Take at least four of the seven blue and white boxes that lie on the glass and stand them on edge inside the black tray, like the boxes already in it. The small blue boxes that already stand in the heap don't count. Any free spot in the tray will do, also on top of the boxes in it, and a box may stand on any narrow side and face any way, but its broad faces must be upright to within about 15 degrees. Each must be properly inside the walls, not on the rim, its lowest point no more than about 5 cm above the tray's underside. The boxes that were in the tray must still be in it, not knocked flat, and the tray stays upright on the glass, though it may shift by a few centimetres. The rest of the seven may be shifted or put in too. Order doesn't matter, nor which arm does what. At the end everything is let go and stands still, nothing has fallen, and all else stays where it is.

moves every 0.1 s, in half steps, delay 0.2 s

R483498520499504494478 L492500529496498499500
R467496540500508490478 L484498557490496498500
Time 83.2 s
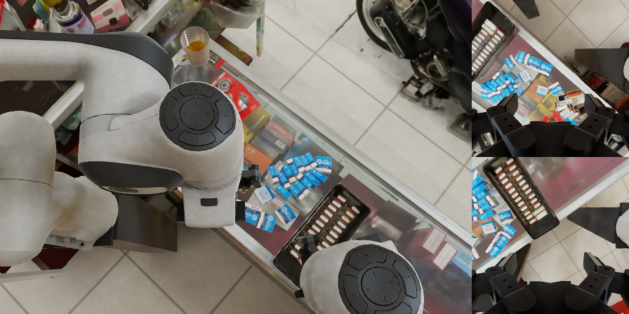C575 R530667241502600497526497404085e560578130 L490663281501600499400501499085e370579280

R460496547499510487481 L480498567488496499500
R449514562498514482490 L473500581482496497500
R447534573497518476500 L466502584480496498500
R444550580496520471500 L461504587477496498500
R458546568496516475500 L464506565481496499500
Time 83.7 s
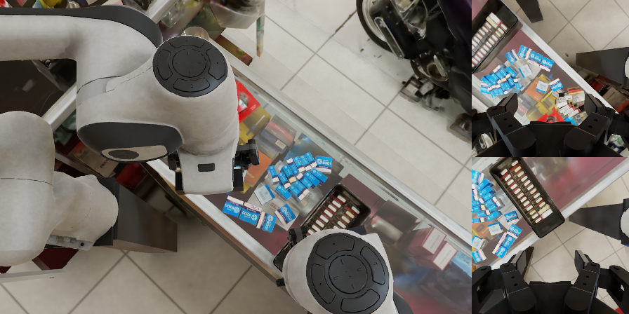C575 R524666246508600498520497402063e557575137 L489662292504600491400503494085e369579280

R459552569496516475500 L465506564480496498500
R459554573496518475500 L465504564480496498500
R453560577498522472500 L466504574475496497500
R460550565498518479500 L472500558480498498500
R457556565496518478500 L474498562477498498500
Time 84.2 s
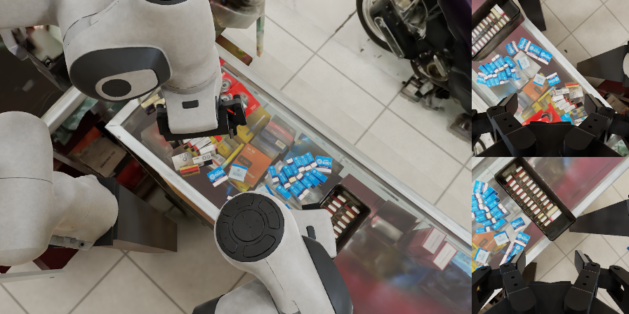C575 R517674256523597496508494401063e549571155 L484663307507598479401505489085e367581282

R459560566497520476500 L474496565477496498500
R455566571498522472500 L475498575472496498500
R464554555494518477500 L481500562476498500500
R462560554493518475500 L481500565476498500500
R462564554494520474500 L482500571474496502500
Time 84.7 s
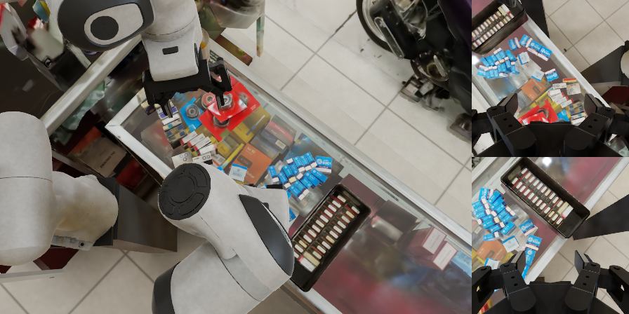C575 R509684265535594494497494400063e542572175 L479662320512593467402507483085e368580284

R457570558496522471500 L480500581473496501500
R461558549496518475500 L484500565477498501500
R460566547496518475500 L484500569477498501500
R461570549495520472500 L482500571476498500500
R461578553497522469500 L482500582471496499500
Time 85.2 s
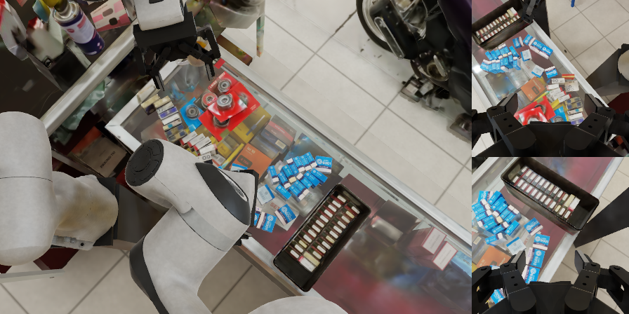C575 R504694272545588488486494401063e535579195 L475662332516588455403506478085e374578288

R468564546496518475500 L488502567478498500500
R470574543497518473500 L488502570477498501500
R475578543498520472500 L490500571476498500500
R475584543499522470500 L488500580474498499500
R476572537498518474500 L491502569480500501500
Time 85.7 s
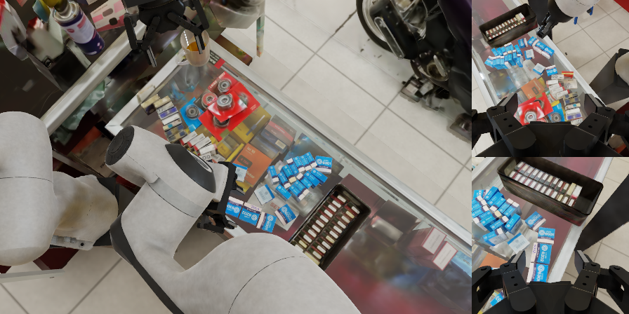C575 R499706278555581481474495404063e527591210 L470661345521580444404505472085e384575293

R480568532499514477500 L491502565480500501500
R486560527499512480500 L496502555482500502500
R490552525499510480500 L496502551482500502500
R492544521500508483500 L496504548483500503500
R492538519500506486500 L496506541488502504500
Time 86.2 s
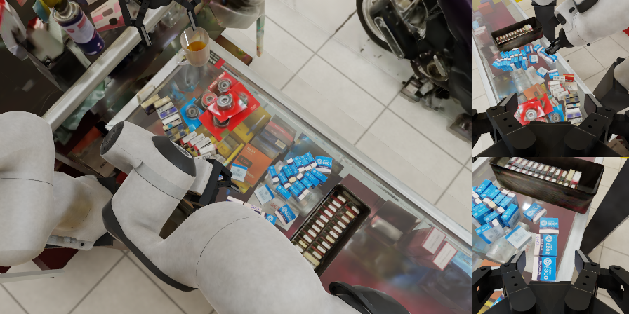C575 R496718281562575475465498406063e520603220 L468661356526571434406504467085e401573299

R494532515501504488500 L496508537489502505500
R495526514500504490500 L495510531492502504500
R499522512501502491500 L494508530491502503500
R499522512501502491500 L491508528492502501500
R499522509500502493500 L491506528490500500500
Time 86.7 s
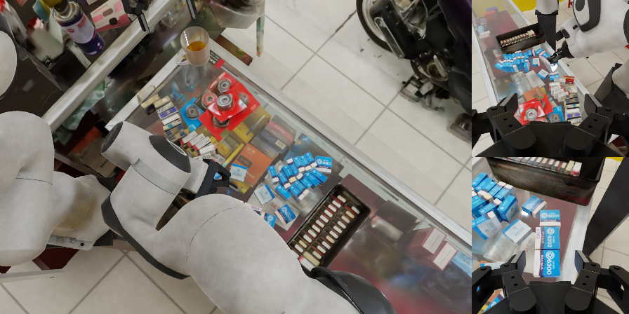C575 R495724282563573474463498407063e517609223 L467661361527566430406501466085e420574301

R499520509500500493500 L494506523493500500500
R499516509500500493500 L497506515493502500500
R499512509502500494500 L500506510
R498508510502500494500 L502504504
R498508510502500494500 L502502504
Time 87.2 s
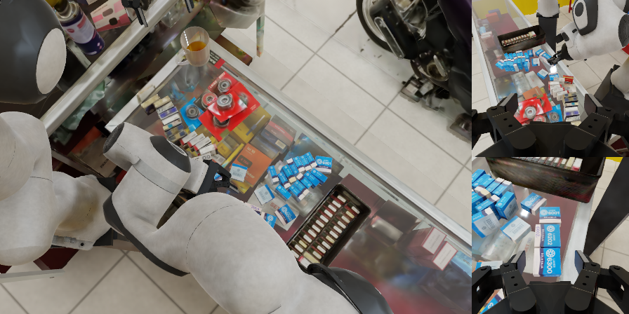C575 R495726282564572473463498407063e516611224 L466661364527564428406500465085e428577304

R498506510502500494500
R500506507
R499506504 L499504502
L499502502
hold
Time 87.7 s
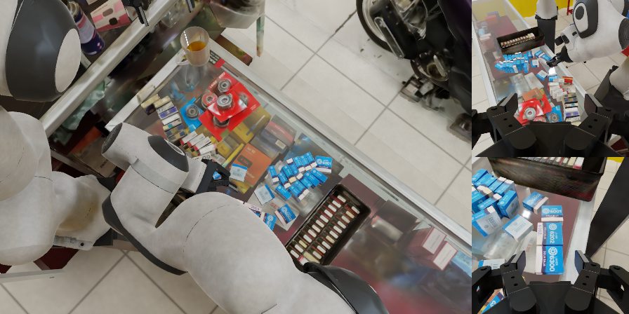C575 R495727284565571474463500407063e515613224 L466661365526563427406500466085e431578305

hold
R501496498
R501496498
R501498498
R501498498
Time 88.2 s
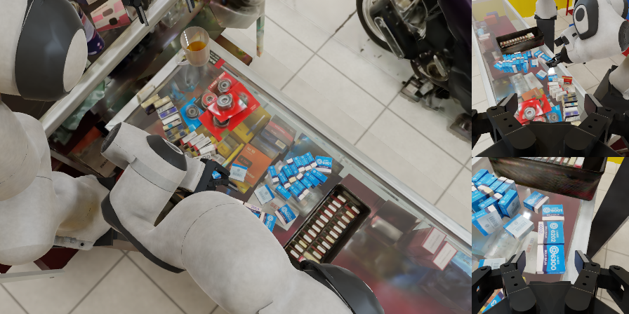C575 R495727284566571473463500407063e515614225 L466661365526563427406500466085e432578305

R501498498
R501498498
R501498498
R501498498
R501498498
R501498498
R501498498
R501498498
R501498498
R501498498
R501498498
R501498498
R502498497
R498516499
R496534499
R498546499
R497556500
R498554503
R495546507
R493536510
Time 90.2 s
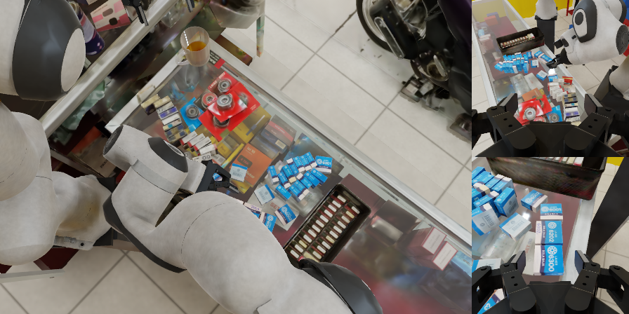C575 R496731283566570472463499407063e515615225 L466661365526562427406500466085e432578305

R492528511
R489522512505500503460
R489522512505500503460
R489522512505500503460
R490522510503500502460
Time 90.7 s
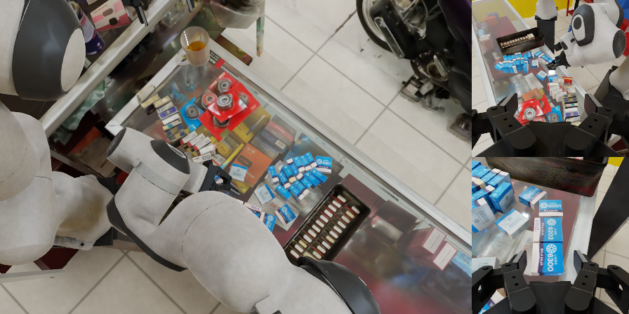C575 R496733282566570472463498407051e514617226 L466661365526562426406500466085e432578305

R491520506503500502460
R491520503502500501462
R491520503502500501462
R491520503502500501462
R491520503
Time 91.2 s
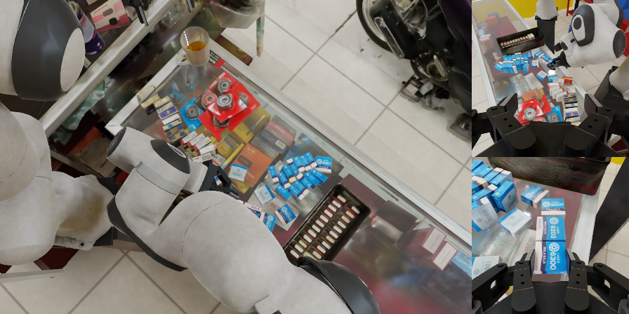C575 R496733283566570473463500407037e514616226 L466661365527562426406500466085e431578305

R491520503
R491520503
R491520503
R493498503500498510490
R494476501497492518490
R500456497495484531490
R510436490490478542490
R528420478486474549490
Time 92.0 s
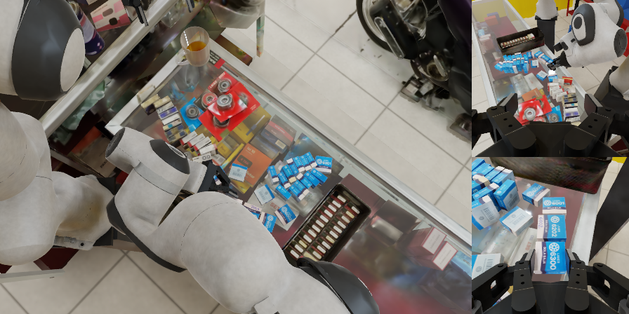C575 R494732285564573476466499406037e516613225 L466661365527562426406500466085e431578305

R543410466485472550490
R556410454483472552490
R565416445485470550490
R569426439485470550490
R570434434486468549490
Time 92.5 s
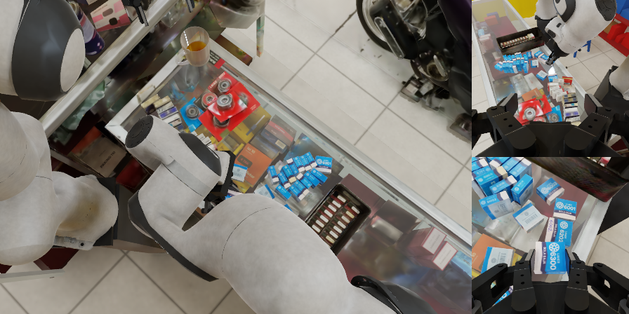C575 R498722286543588479484485403037e529598219 L466661365526563427406500466085e431578305

R571440433486468549490
R571444433487468550490
R572448435488468548490
R571450437490468549490
R571454437490468549490
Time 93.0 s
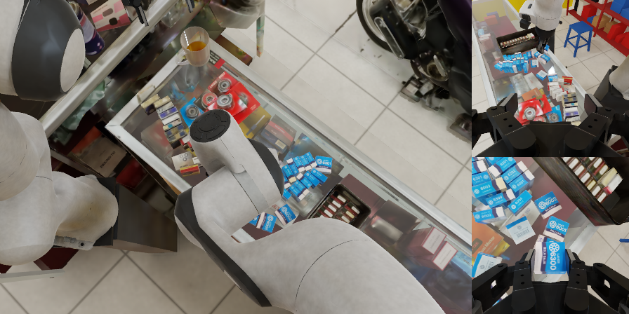C575 R510714280517596476507475403037e542585207 L466661365526563427406500466085e431578305

R569458439491468548490
R569462439493468549490
R567466439493468549490
R564470440493468549490
R565470438490468549490
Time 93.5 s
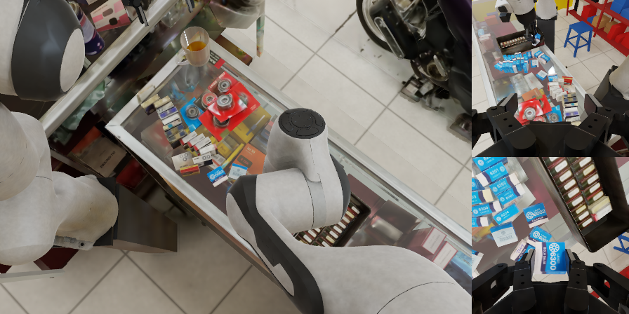C575 R522708274492595471532475409037e549578198 L466661365526563427406500466085e431578305

R565472435487466550490
R565472438487466550490
R558476441488470548490
R548478448490472546490
R535482456491476540490
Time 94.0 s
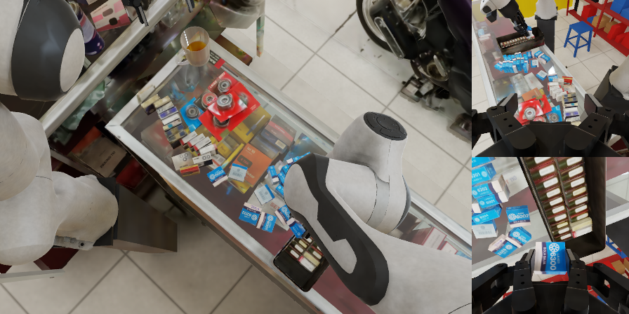C575 R536706267472588463554483418037e554577195 L466661365526563427406500466085e431578305

R517484468492484529490
R509490477492484529490
R505494479491484530490
R505496482491484530490
R508496481491486530490
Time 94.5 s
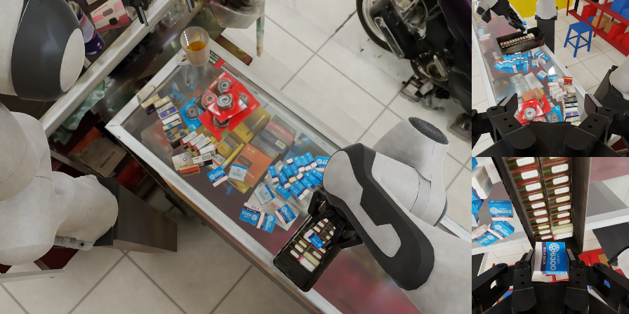C575 R542705262463582457565490424037e558578196 L466661365526563427406500466085e431578305

R506494485491488528490
R502496487492488529490
R500498490492488529490
R497498491493488527490
R496496492494492523490
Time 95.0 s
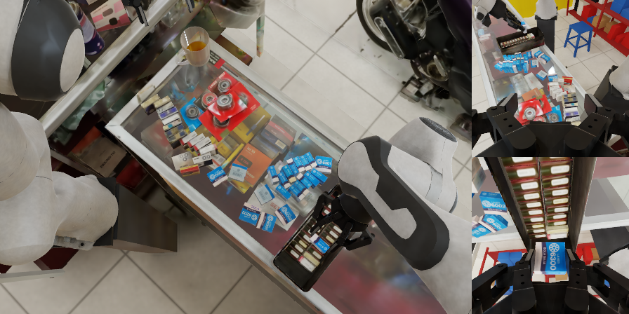C575 R545707260457576452571495429037e561580200 L466661365526563427406500466085e431578305

R493490493496494517490
R493486493495496514490
R492482490496498512490
R492480490496498512490
R496484492498498510490
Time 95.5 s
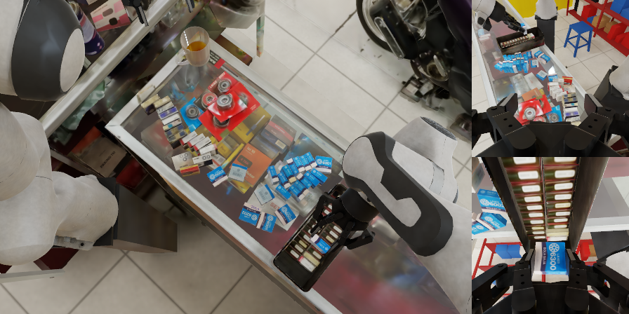C575 R545709260454573449573498432037e563582203 L466661365526563427406500466085e431578305

R497490493498498506490
R498494496
hold
hold
hold
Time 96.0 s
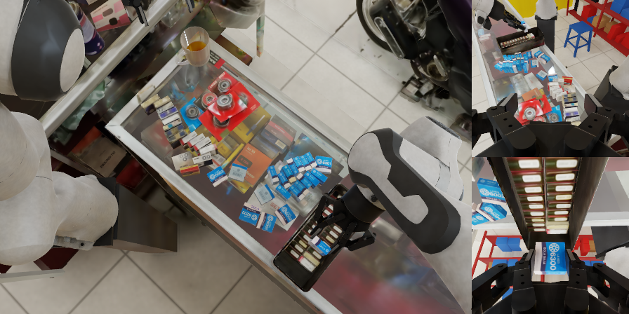C575 R544707259452570448574500432037e564583204 L466661365526563427406500466085e431578305

hold
R500528507
R504554512
R504574515
R506586519
R507578517
R509564516
R511544512503498495490
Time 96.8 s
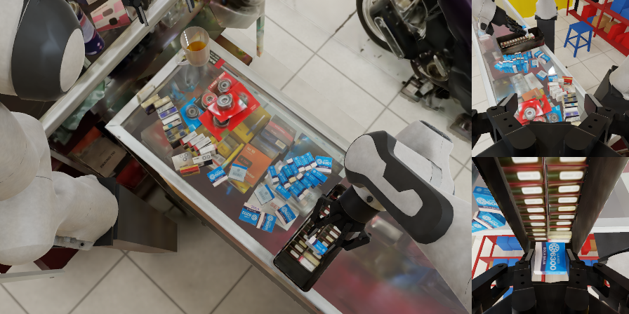C575 R544715260450569447573501432037e566586208 L466661365526563427406500466085e431578305

R511530512505498493490
R512522511505498493521
R511518508505498493521
R511516508505498493521
R513516506505498493515
